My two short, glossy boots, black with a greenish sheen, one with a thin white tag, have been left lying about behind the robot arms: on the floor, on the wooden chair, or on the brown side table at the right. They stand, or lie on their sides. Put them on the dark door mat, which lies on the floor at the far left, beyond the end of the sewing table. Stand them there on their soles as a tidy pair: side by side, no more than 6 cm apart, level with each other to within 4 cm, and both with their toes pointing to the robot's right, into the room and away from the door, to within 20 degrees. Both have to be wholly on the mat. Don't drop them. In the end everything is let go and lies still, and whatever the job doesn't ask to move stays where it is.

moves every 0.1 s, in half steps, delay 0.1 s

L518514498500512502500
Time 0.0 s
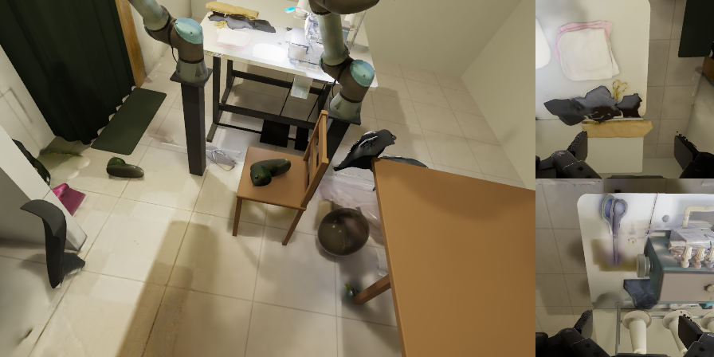C551 R659594622503589546401497514088 L444590657510587548402501519087

L538528496499526504500
L576554490499550506500
L598570487500566508500
L617586481501578512500
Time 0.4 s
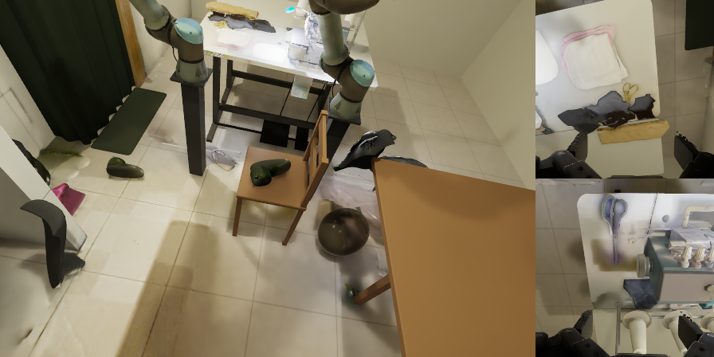C551 R659594622503589546401497514088 L455598656519588544410498544087

L618588477501582512500
L618590467499582513500
L614590459499582513500
L611588447501582514500
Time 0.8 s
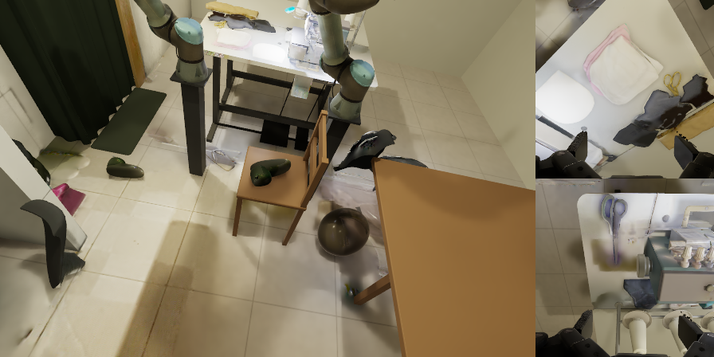C551 R659594622503589546401497514088 L473612651530590532439492579087

L608590440503582512500
L602590423503582512500
L596590412503582512500
L590588397504584511500
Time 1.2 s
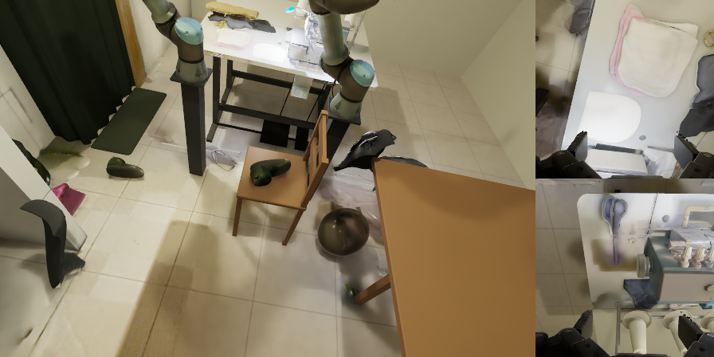C551 R659594622503589546401497514088 L493629639536592516488488599087

L587588391506584511500
L581588382506582511500
L576586377506580511500
L567586373508580509500
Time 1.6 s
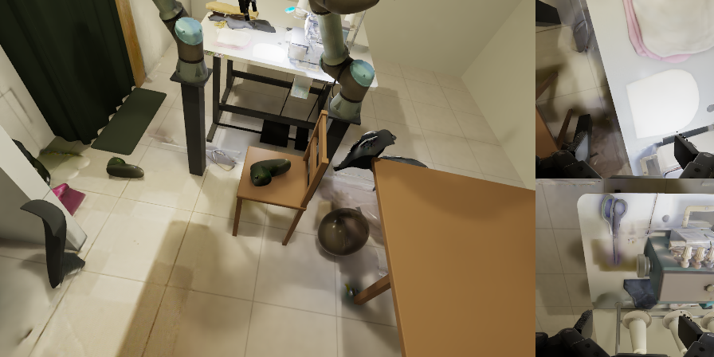C551 R659594622503589546401497514088 L509645619533594500540486590087

L564584370508580509500
L557582367508578509500
L555580365508578509500
L550580362509576506500
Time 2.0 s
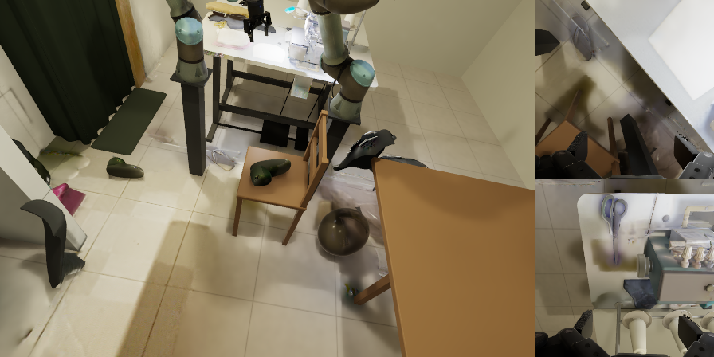C551 R659594622503589546401497514088 L520660595525596490579485559087

L548582361509576506500
L544580360511574506500
L541580358511576506500
L537578357511574504500
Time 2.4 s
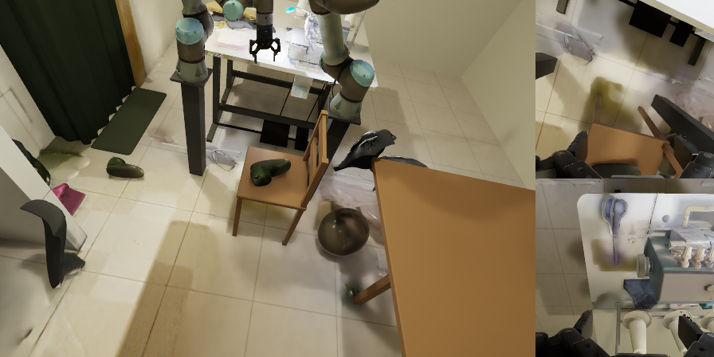C551 R659594622503589546401497514088 L529675569516598486598486514087

L535578358509574504500
L535574358511570504500
L534574356511570502500
L532574354511568502500
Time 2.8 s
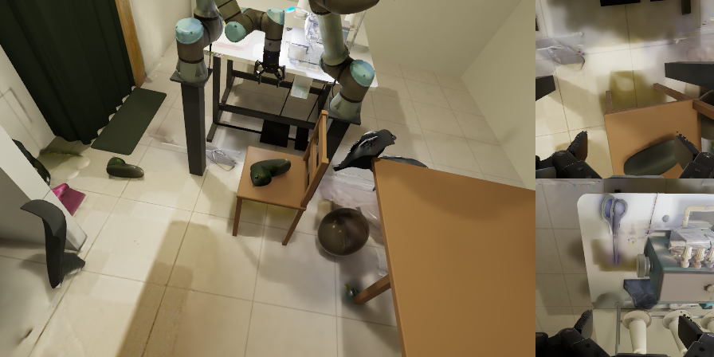C551 R659594622503589546401497514088 L535689543507599488594489467087

L530576354509568502500
L528576353511564502500
L526576353510564500500
L525574351510562498500
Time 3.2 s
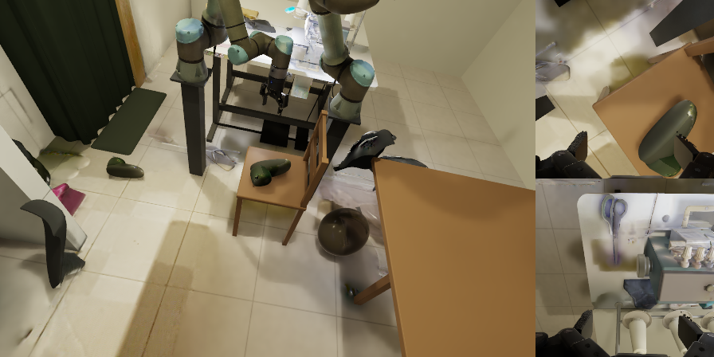C551 R659594622503589546401497514088 L541704513501600493569494428087

L526574353508560498500
L523572358508556500500
L522570362508554500500
L516554394506542501500
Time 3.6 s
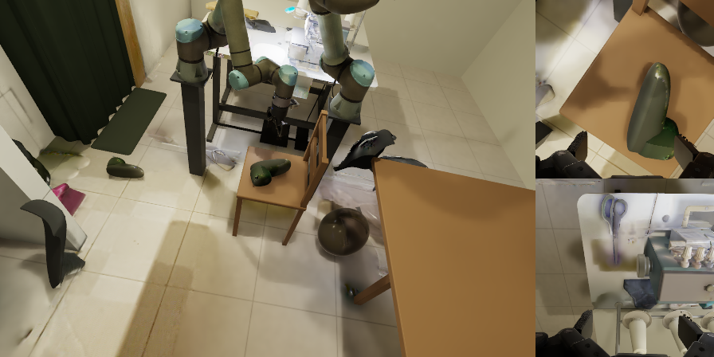C551 R659594622503589546401497514088 L545716489500600497542498409087

L512540424504532499500
L505518466502514500500
L503508485502506500500
hold
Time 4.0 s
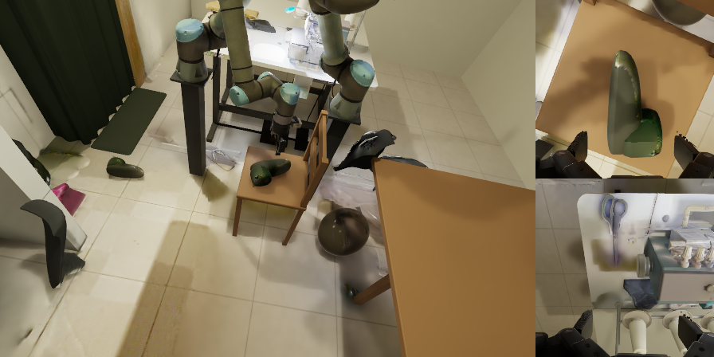C551 R659594622503589546401497514088 L547722477500600500525500403087

hold
hold
hold
L507524503
L513546503
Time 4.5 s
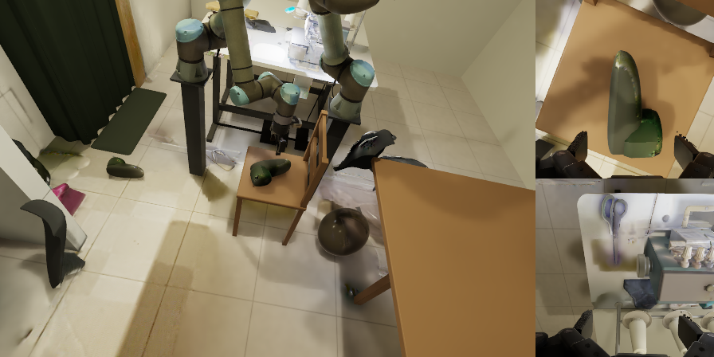C551 R659594622503589546401497514088 L547722477500600500525500403087

L524578507
L531594510500502500500
L531602512
L526594509
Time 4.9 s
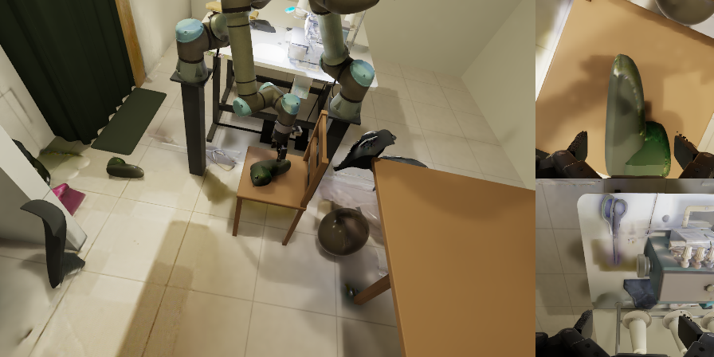C551 R659594622503589546401497514088 L551736478500600500524500403087

L515572505
L509554502
L502538502
L502534502
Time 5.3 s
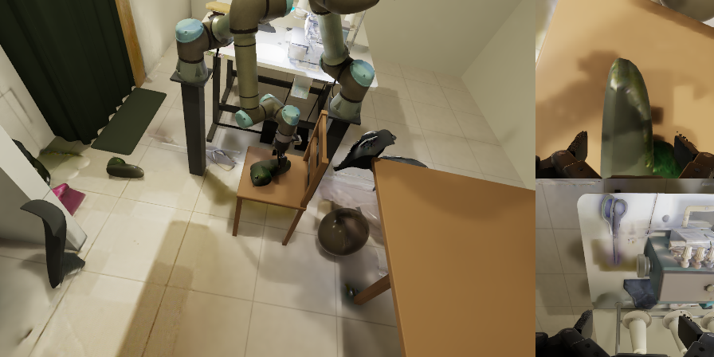C551 R659594622503589546401497514088 L554750479500600500524500403087

L500530502
L502530500
L500528500
L502528500
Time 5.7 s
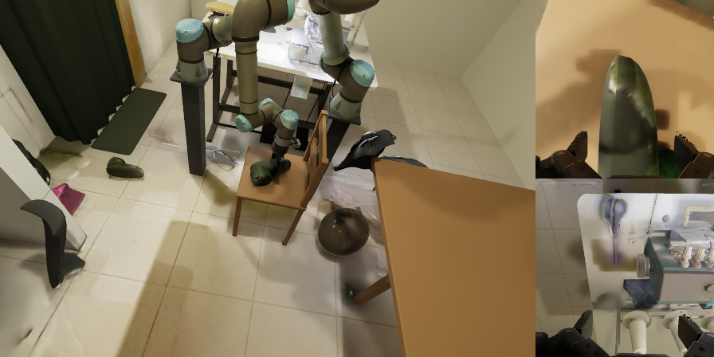C551 R659594622503589546401497514088 L554755479500600500524500403087

L500526500
L502526500
L500514500
L500502500
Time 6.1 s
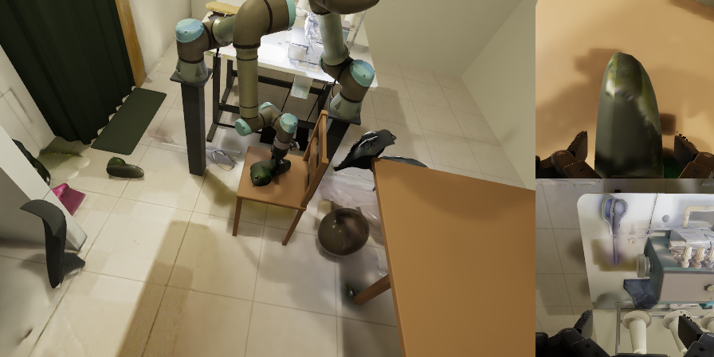C551 R659594622503589546401497514088 L554759479500600500524500403087

L500494500500500500460
L500492500500500500460
L500492500500500500460
L502490500500500498465
